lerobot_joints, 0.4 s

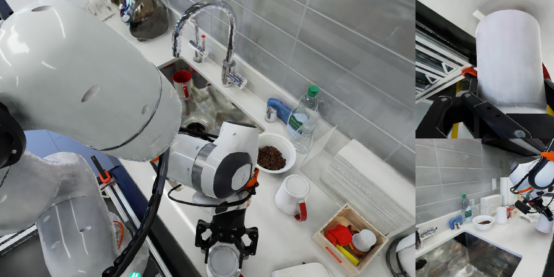R joints -7 -13 -12 -166 -45 124 152, 200 -185 105, -43 -44 -79, 71 -70 1, 76. Camera 90 -270 805, 34 47 -82, 81 -59 0
{"j1.pos": -6.9, "j2.pos": -12.8, "j3.pos": -11.7, "j4.pos": -166.1, "j5.pos": -45.3, "j6.pos": 123.9, "j7.pos": 152.1, "grip.pos": 86}

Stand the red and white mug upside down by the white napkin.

{"j1.pos": -7.0, "j2.pos": -12.1, "j3.pos": -12.0, "j4.pos": -165.4, "j5.pos": -46.0, "j6.pos": 122.5, "j7.pos": 152.5, "grip.pos": 40}
